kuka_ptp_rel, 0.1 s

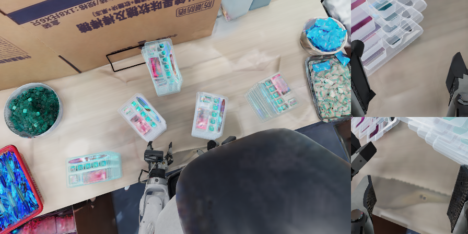R joints -138 -92 85 -113 -69 -29 3, 210 -70 67, 79 51 -33, 23 -75 -62, 71. L joints 123 -83 -70 -103 97 1 10, 280 92 51, 88 -34 -33, -36 -93 0, 72. Camera 193 54 1024, 18 -6 -98, -31 -95 0

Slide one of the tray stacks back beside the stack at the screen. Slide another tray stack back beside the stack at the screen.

R: PTP_REL {A1 0.69, A2 -0.72, A3 0.69, A4 0.06, A5 0.86, A6 0.91, A7 0.03}
R: GRIP(70.3)
L: PTP_REL {A1 -0.91, A2 -0.31, A3 -0.77, A4 0.20, A5 -0.68, A6 -0.01, A7 -0.70}
L: GRIP(71.1)
